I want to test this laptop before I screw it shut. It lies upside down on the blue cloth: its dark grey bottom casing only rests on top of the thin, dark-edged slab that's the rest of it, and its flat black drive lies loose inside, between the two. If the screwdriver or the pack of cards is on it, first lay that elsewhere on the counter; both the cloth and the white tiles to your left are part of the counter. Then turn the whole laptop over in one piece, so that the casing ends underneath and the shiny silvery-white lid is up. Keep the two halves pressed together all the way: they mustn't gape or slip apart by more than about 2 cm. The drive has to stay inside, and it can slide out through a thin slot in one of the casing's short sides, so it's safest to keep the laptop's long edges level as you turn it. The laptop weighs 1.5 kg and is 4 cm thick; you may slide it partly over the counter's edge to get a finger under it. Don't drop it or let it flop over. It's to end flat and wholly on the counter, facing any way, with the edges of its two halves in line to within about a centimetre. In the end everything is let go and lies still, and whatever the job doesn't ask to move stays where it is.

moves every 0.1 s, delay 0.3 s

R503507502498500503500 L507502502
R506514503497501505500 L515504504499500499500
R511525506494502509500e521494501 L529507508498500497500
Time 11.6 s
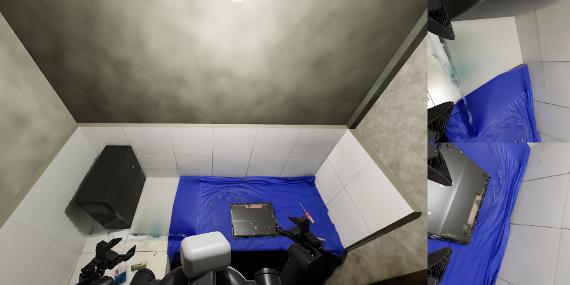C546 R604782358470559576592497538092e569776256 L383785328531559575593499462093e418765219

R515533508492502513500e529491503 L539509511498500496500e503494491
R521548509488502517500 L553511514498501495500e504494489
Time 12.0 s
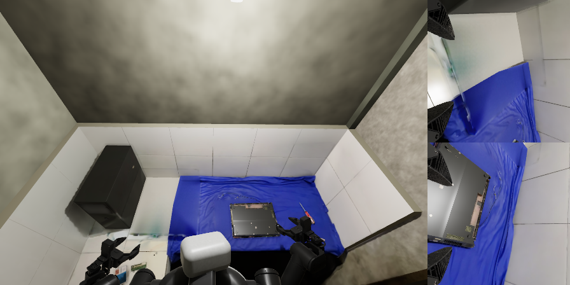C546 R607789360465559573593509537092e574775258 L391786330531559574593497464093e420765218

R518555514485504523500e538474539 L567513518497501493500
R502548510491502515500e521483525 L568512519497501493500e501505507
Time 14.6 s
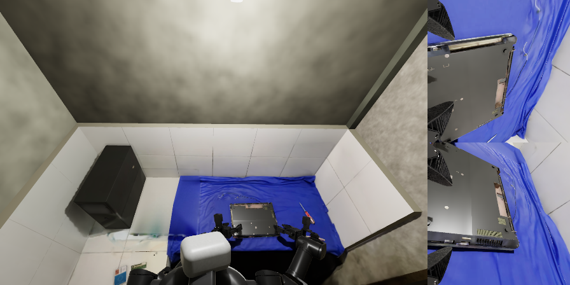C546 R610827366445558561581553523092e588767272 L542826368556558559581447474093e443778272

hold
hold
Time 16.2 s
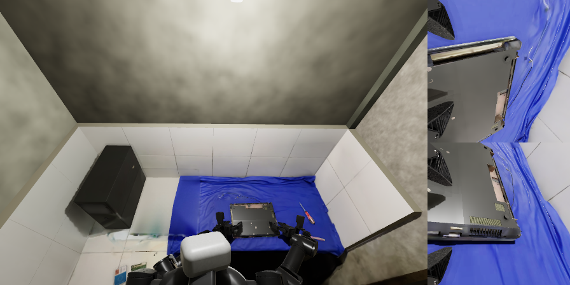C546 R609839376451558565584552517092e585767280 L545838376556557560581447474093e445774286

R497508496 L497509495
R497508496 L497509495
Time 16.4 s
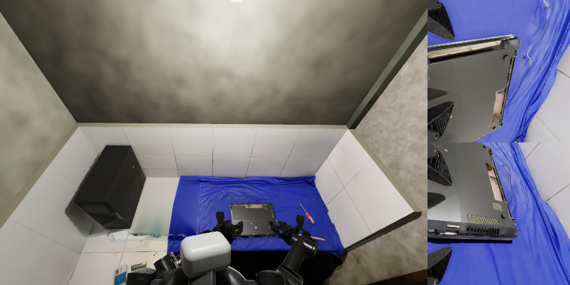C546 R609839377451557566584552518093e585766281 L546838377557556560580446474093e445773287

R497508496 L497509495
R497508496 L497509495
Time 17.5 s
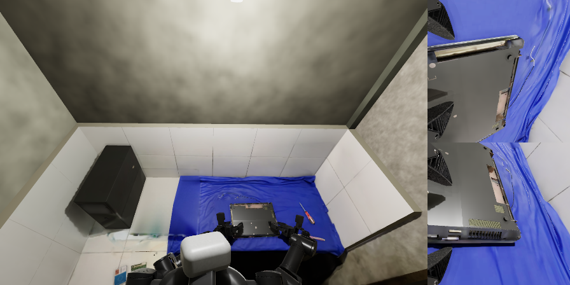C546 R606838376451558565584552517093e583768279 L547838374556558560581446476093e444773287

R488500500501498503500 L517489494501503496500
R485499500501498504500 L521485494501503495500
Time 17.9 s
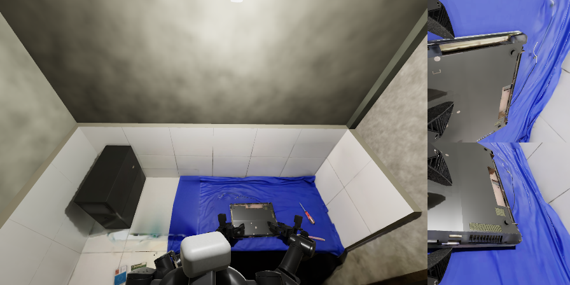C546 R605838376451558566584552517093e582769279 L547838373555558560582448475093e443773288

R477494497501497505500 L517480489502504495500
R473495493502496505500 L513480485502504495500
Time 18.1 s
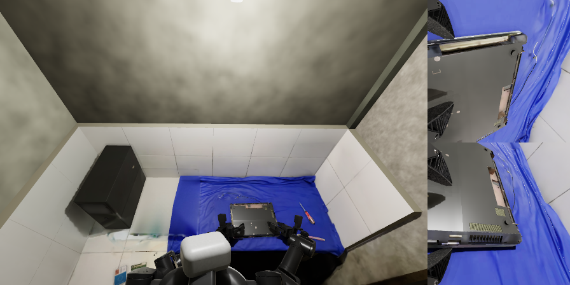C546 R605838376451558566584552517093e582769278 L548838373555558560581447476093e443773289

R471496490502496504500 L511482482501504495500
R469497487501496505500e493508479 L509484479501504495500
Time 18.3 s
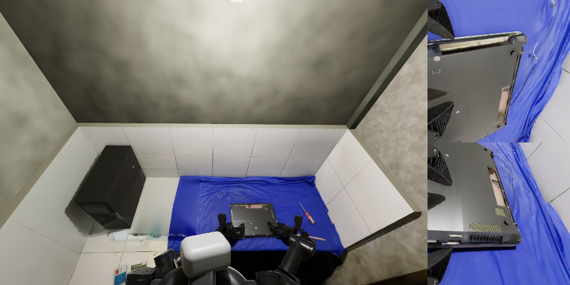C546 R605838375451558565584552516093e581769277 L547838372556558559581447476093e442772290

R469496485501496505500e494507478 L508484477501504495500
R469496484501496504500 L508484475501504495500e484501496
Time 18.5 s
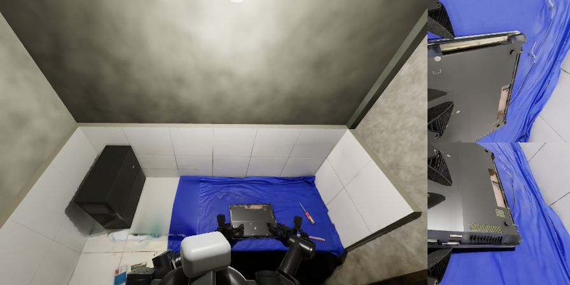C546 R603838373451558565584552517093e580770275 L545837371556558560581447475093e439773289

R468496485502496504500 L508484475501504495500e484501496
R468496486502496505500 L507485476502504496500
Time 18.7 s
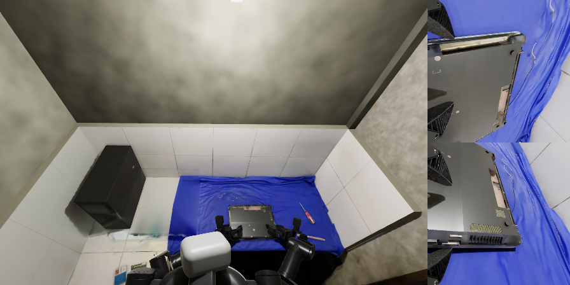C546 R601838370450558565583553517093e579772271 L543837368556558559581447475093e435774288

R469495485502495505500 L507484476501504495500
R468494485502495505500e496502478 L507484476501504495500
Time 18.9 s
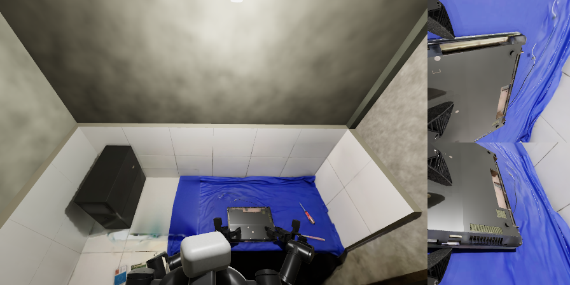C546 R598838366450558564583552518093e578773267 L540837365556558559581447475093e432774286

R468494485502496505500e496502477 L506485476501503495500
R468495484502495504500 L506486475501503495500
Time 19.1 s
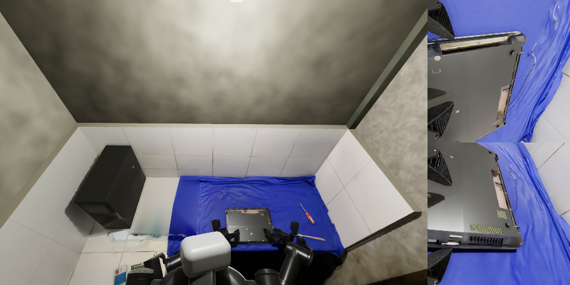C546 R595838363449558563583552519093e576774263 L537837362556558559581447475093e428774285

R468496485502495504500 L506486475500504496500
R468495485502496505500 L505486476500504496500
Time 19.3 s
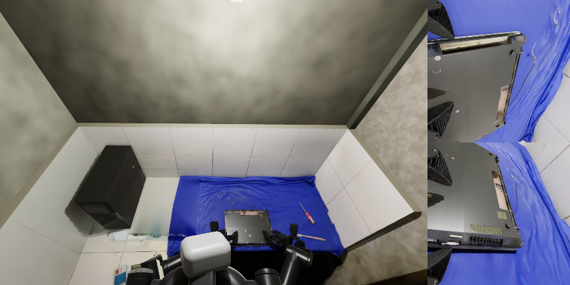C546 R593838360448558563583552520093e575774259 L535837359556558559581447475093e424774283

R468494485501496506500e497499480 L505486477501503495500
R468493485501496506500e499497479 L505486477501503495500
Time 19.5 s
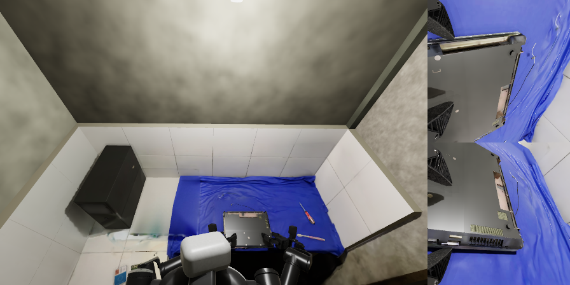C546 R590838356448558562583552521093e574774255 L532837356556558559581447475093e421774281

R468495484501495505500 L505487475500504496500
R468495484502495505500 L504487475500504496500
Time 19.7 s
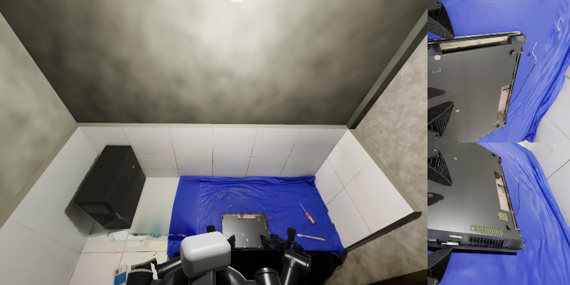C546 R587838353447558562583552522093e573774251 L529837353556558559581447474093e418774279

R468494484502495505500 L504487476501503495500
R468494483502495505500e498495478 L503488476501503495500
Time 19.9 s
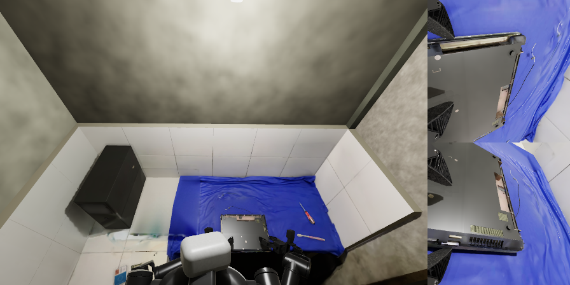C546 R584838350446558561582553522093e573774247 L526837350557558559581447474093e415774277

R468494483502496505500e501493477 L503488476500503496500
R469495483501495504500 L504489476500503496500
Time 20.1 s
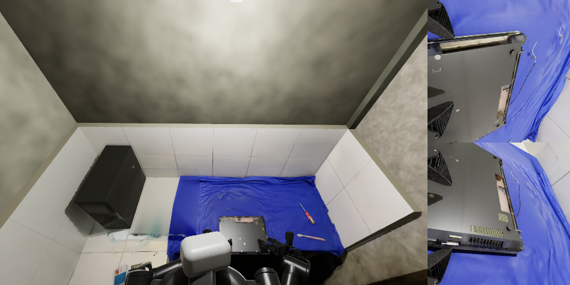C546 R582838346445558560582552524093e572773243 L524837347557558559581447474093e411773275

R469495484501495504500 L504489476500503496500
R471494487502496505500 L506489478500504496500
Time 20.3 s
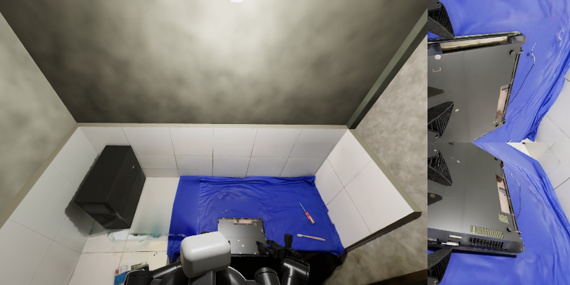C546 R579838343444557560581553525093e572772239 L521837344557557559581447474093e409773273

R473494490501497505500e502493485 L507489481500504496500
R475494493501497505500e508492487 L510489484501503496500e497500489
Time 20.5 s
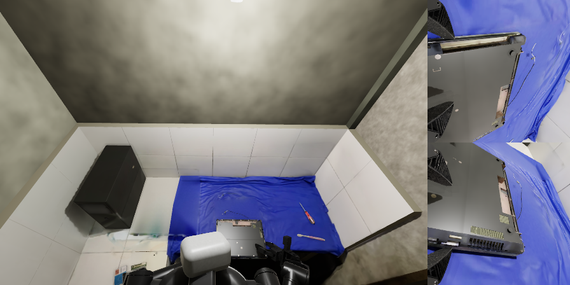C546 R576838339443558559581552527093e571771235 L518837340557557559581447474093e405772271

R477495493501496505500 L511489486501503496500e499501490
R479494496501497505500 L514489489500503495500
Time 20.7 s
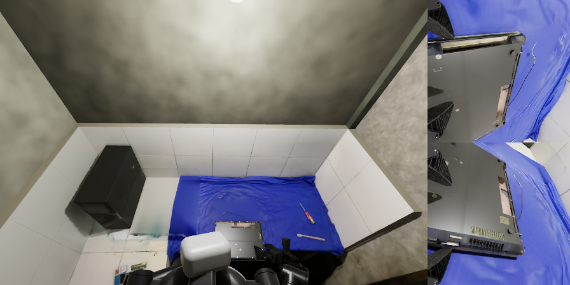C546 R574838337443557559581552527093e571770232 L516837338557558559581447474093e404771270

R481494499501498505500 L515489491500503495500
R481494500501498505500 L515489492500502496500
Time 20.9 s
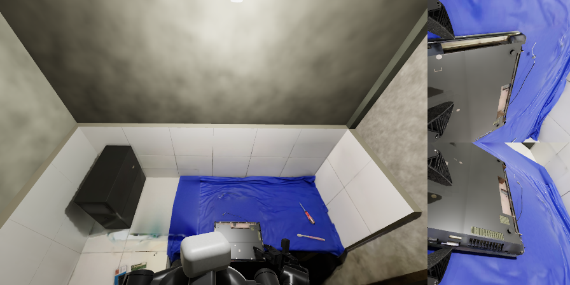C546 R573838336443557559581552527093e573769230 L515837336557557559581447473093e402771268

R481494500501498505500 L516489492500503496500
R481494500501497505500 L516489493500503496500
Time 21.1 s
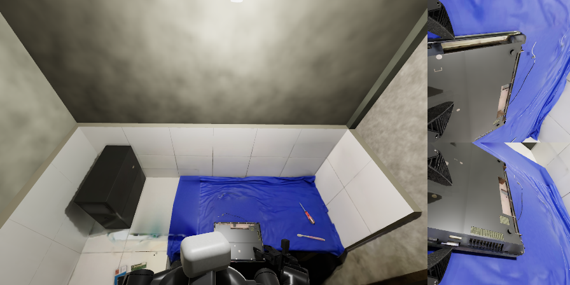C546 R573838335443558558581552527093e573768229 L515837336557557559580447473093e402771267

R482494501501497505500 L516489493500503496500
R482494501501497505500 L516489493500503496500
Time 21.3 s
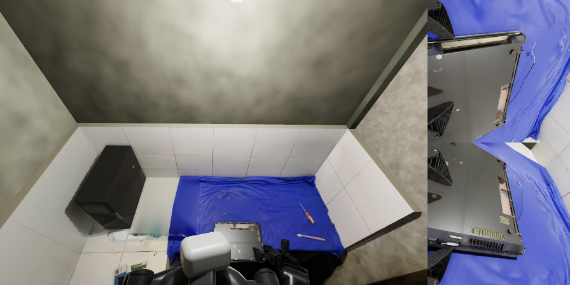C546 R573838335443558559581552527093e573768229 L515837336557557559581447473093e402771267

R482494501501498505500 L516489493500503496500
R482494501501498505500 L516489493500503496500
R488496500501498504500 L510492493500502497500
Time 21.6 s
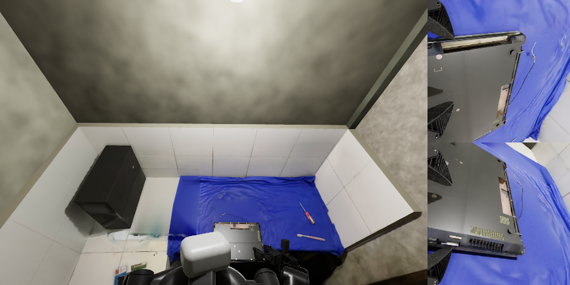C546 R572838335443558558581552527093e573768229 L515837336557557559581447473093e402771267

R495497499501499503500 L504495494
R501498495500500502500 L497496495499501499500
R507499491500502501500e508492490 L490499497499500501500
R509498479500508505500e497489477 L480494500
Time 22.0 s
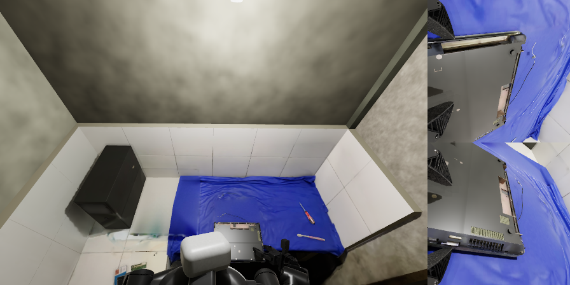C546 R572838335443558558581553527093e573768229 L514837336558557558580447472093e401770267

R510499468500513508500 L473489501
R508497455501519512500 L464477502
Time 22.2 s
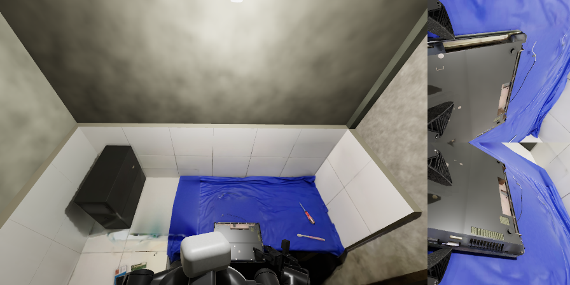C546 R573837334442557559580554527093e573768228 L514836335558557558580446472093e400770267

R507493447503523514500 L456470501e461471489
R506495442502525515500e468469452 L445470505e457463488
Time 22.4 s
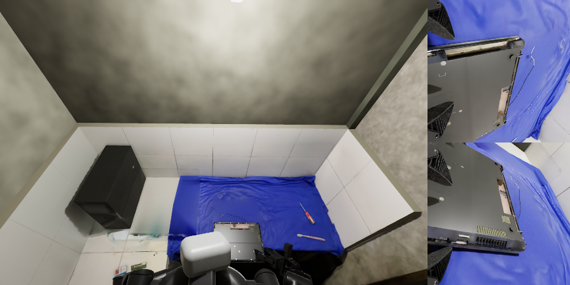C546 R574836330444554563579557522093e572766224 L509835335558558558580447473093e396768267

R504495444501524516500e490456451 L439473508
R487504458501521519500 L435475510
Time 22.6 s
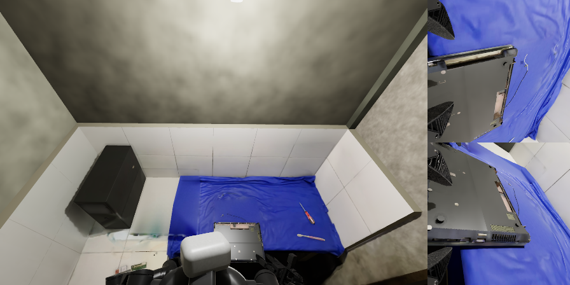C546 R575835321448547572576564513093e564763216 L502830335558558557580447473093e389763266

R470510477504518521500 L436475510
R457511495506517524494 L436476509
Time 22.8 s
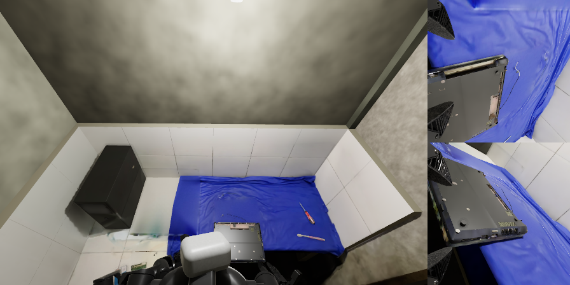C546 R576832312458538582569572502093e558757208 L491824336558558557580446473093e381755264

R454513500506517524494e495503502 L437476509
R451512503507517524491 L445479507
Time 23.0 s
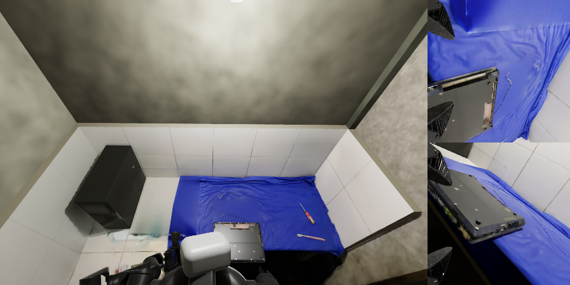C546 R573832305466531589559581495093e556752202 L478819339558557557580446473093e372744264

R449513503507516524494 L453483506
R455510506507516522494 L468488503
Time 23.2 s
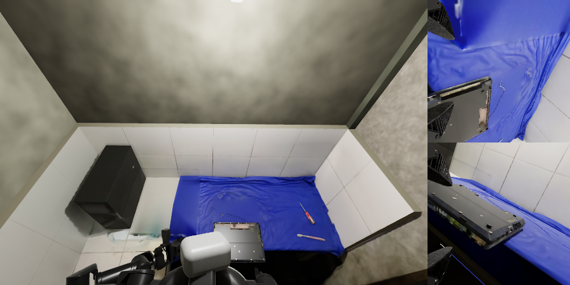C546 R566834305474520594544590493091e554751202 L465814341558557558580446473093e366731264

R458509506506513520500 L477492502
R467507505504509514500 L490496500
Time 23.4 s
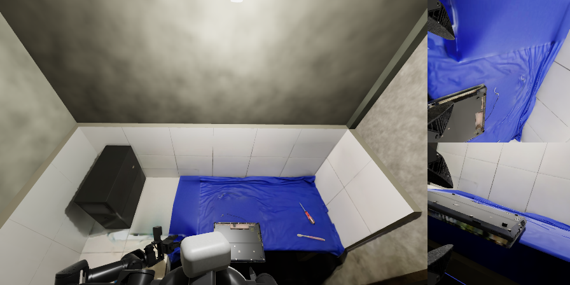C546 R557836306484511598527596494086e553753203 L455810343558557558580446473093e362720265

R476505505503506510500 L497499500
R488501503502503505500
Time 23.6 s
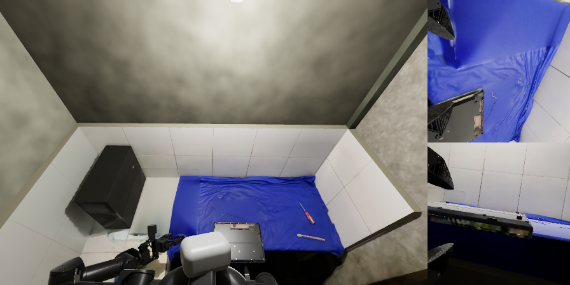C546 R550838307495504600512599497083e551757206 L449808344558557558580447473093e361713266

R495500502
hold
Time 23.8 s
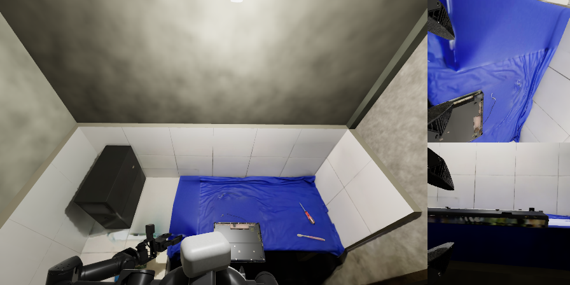C546 R544839308501501600502600499081e549759209 L447807344558558558580447473093e361711266

hold
R500500510500500500495
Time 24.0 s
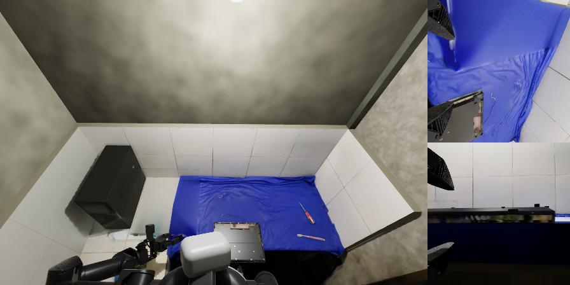C546 R542839308502500600499600500081e549760210 L447807344558558558580447473093e361711266

R500500519500500500495
R500498530501500499490
R500498535501500499492e513512516
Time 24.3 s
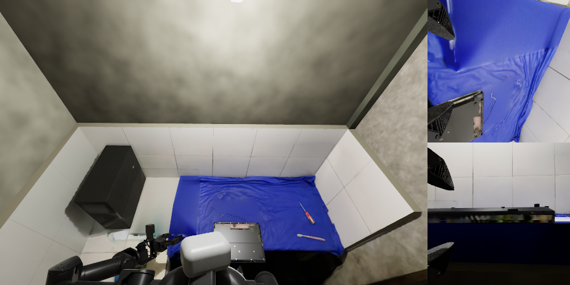C546 R542839308502500600499600500081e549760210 L447807344558558558580447473093e361711266

R500497534501500500490e517512517
R496497530501498501493
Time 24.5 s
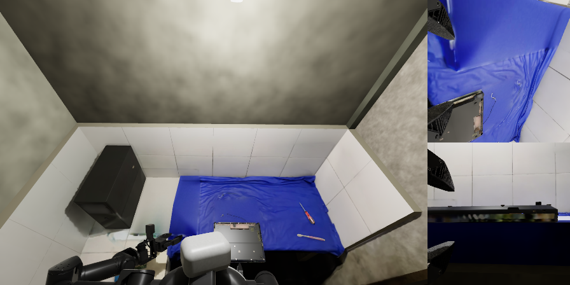C546 R542840312502501600499600499077e549762212 L447807344558558558580447473093e361711266

R497498522501499500490
R500498517501500500492
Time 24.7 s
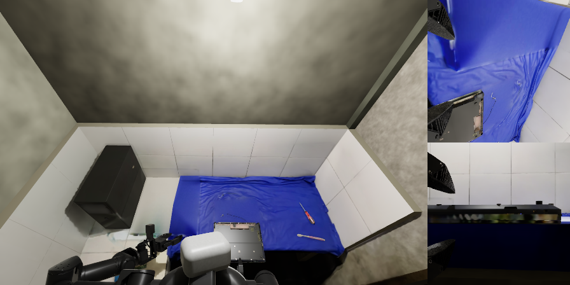C546 R543840319503501600500600499071e551764215 L447807344558558558580447473093e361711266

R500499513500500500489e512505510
R499500512500500500492e515505511
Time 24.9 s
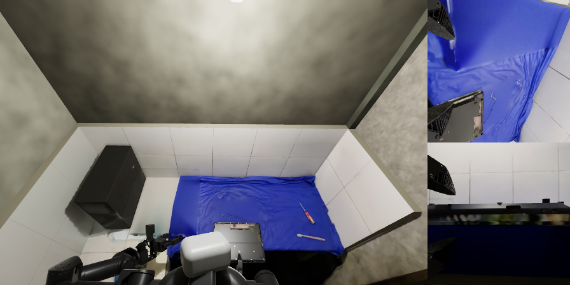C546 R542839325502500600500600500065e553766217 L447807344558558558580447473093e361711266

R496498508501499500460
R496499504501499500460
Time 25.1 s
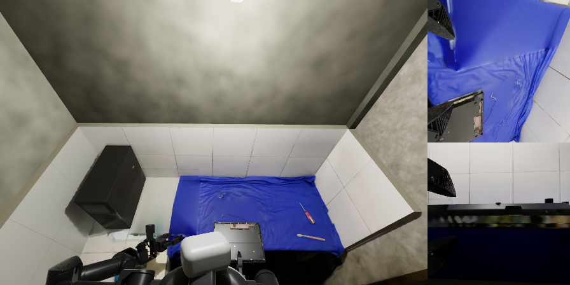C546 R543839327502500600500600500061e554766219 L447807344558558558580447473093e361711266

R500500500500500500460
R500503500499500500463
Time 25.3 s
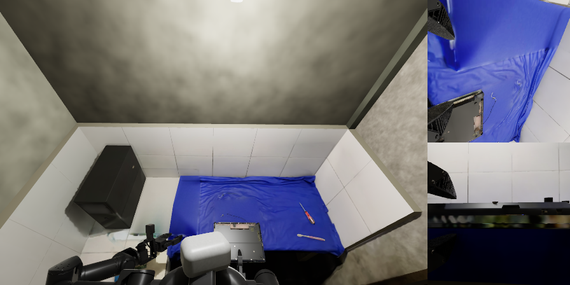C546 R543839329502500600500600500052e557767220 L447807344558558558580447473093e361711266

R501503500499500500463
R501503500499500500463
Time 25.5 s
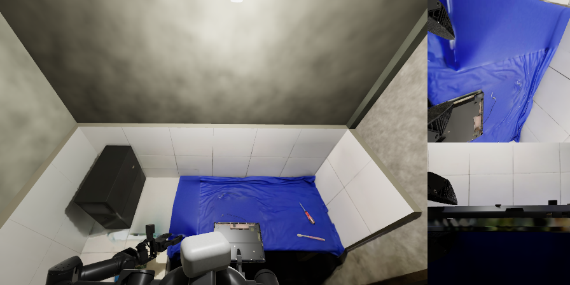C546 R542838330502499600500600501038e557767221 L447807344558558558580447473093e361711266

R500503500
R500503500
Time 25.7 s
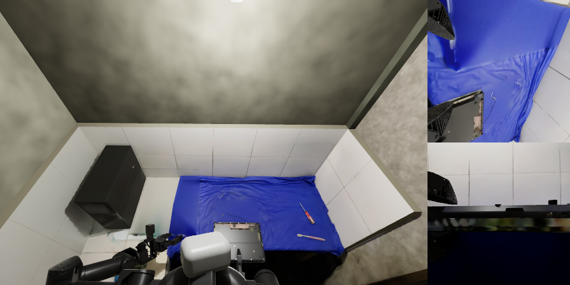C546 R542838330502499600500600501038e557767221 L447807344558558558580447473093e361711266

R501503500
R501503500
R500503500
R500503500
R501503500
R501503500
R501495501498500500490
R500488501496500500490
R500479501496500499490
R501474501496500499490e522486486
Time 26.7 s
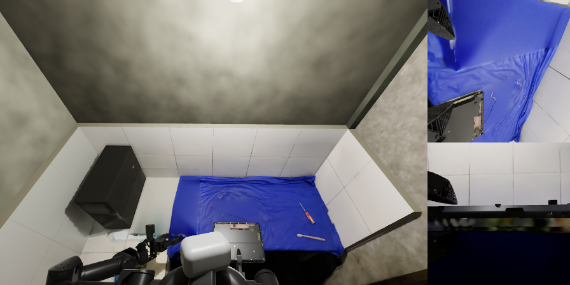C546 R542838330502500600499600500038e558767220 L447807344558558558580447473093e361711266

R500469503496500500490e526485488
R497466507497499500490
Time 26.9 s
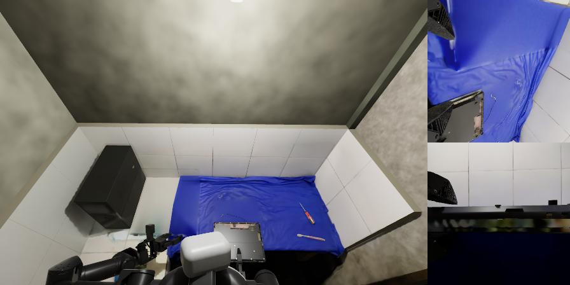C546 R542837330502504600500600496038e559765217 L447807344558558558580447473093e361711266

R494461514496496500490
R493456522495493500490
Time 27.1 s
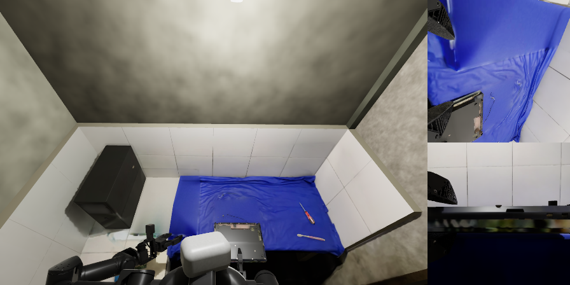C546 R543834329502510599500599490038e563762214 L447807344558558558580447473093e361711266

R492448534493487499490
R492443544490482498490
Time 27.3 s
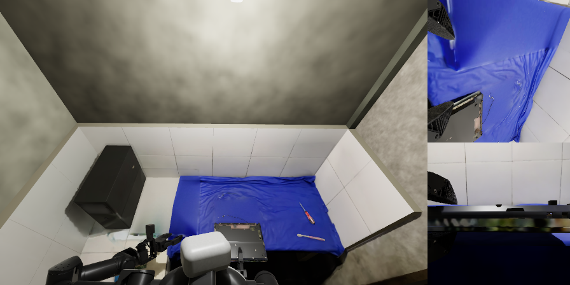C546 R543830329501517598500599483038e568759212 L447807344558558558580447473093e361711266

R493439553489477496490
R494438558488474495490
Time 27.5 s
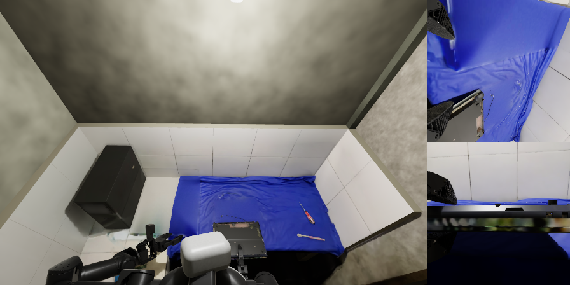C546 R541826332495527596501596473038e575755211 L447807344558558558580447473093e361711266

R496437559488473492490
R498436560489474490490
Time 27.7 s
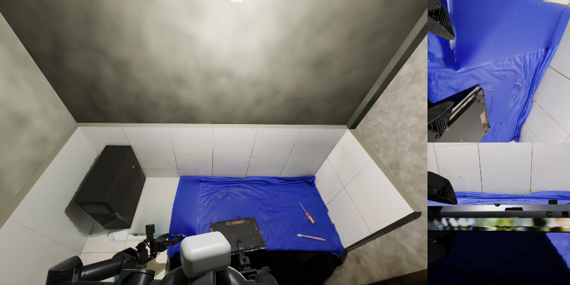C546 R540818341478544587508590457038e591750218 L447807344558558558580447473093e361711266

R498441549490474488490e536479580
R500447540491474487490e523478578
